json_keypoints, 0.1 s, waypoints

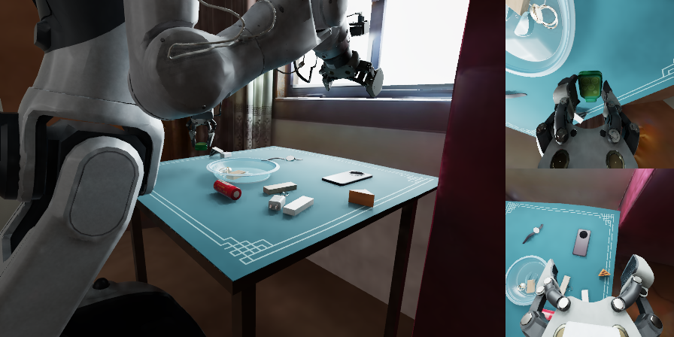R 456 -248 266, 80 12 -58, 14 -99 -2, 121. L 292 229 87, -12 -17 -98, -83 56 0, 42. Camera -192 -656 259, 61 75 -25, 78 -63 0
{"right": {"points": [359.7, -262.4, 336.1, 446.4, -178.5, 267.1, 465.4, -317.7, 264.7]}, "left": {"points": [307.0, 249.2, 203.8, 266.8, 246.0, 86.7, 317.9, 211.1, 86.4]}}

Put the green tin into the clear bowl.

{"left": {"points": [325.4, 205.6, 204.0, 304.6, 188.1, 86.7, 322.2, 178.6, 86.7]}}
